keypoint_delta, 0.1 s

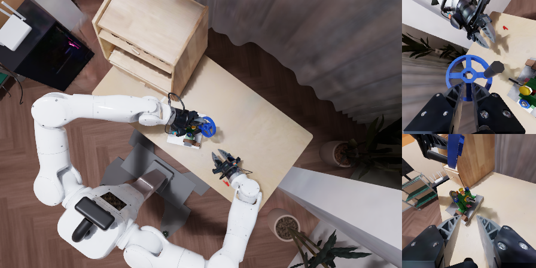R 75 1083 -41, -52 57 64, 86 33 40, 31. L 7 977 102, 83 55 -12, -56 79 -23, 12. Camera 1280, 0 100 5, 100 0 0

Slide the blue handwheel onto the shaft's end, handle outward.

R500500500504502502496499498 L506504492499502506487521494
